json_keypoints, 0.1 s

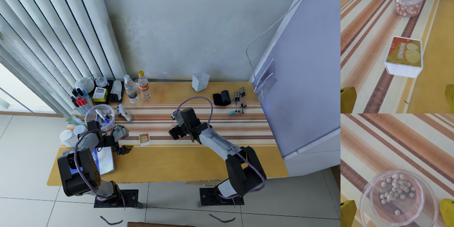R 339 -59 100, 47 38 -80, 63 -78 0, 86. L 279 207 89, 30 -78 -55, -93 -37 1, 89. Camera -80 -13 971, 50 0 -87, -2 -100 -1
{"right": {"points": [282.3, -104.2, 195.9, 305.2, -17.2, 100.3, 372.1, -100.0, 100.2]}, "left": {"points": [242.6, 300.5, 154.6, 228.2, 187.1, 89.3, 329.1, 227.1, 87.8]}}

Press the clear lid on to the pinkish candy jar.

{"right": {"points": [277.2, -106.9, 180.0, 309.2, -19.1, 90.8, 369.7, -93.9, 90.6]}, "left": {"points": [242.5, 300.5, 154.6, 227.4, 186.9, 89.3, 329.4, 227.2, 87.7]}}
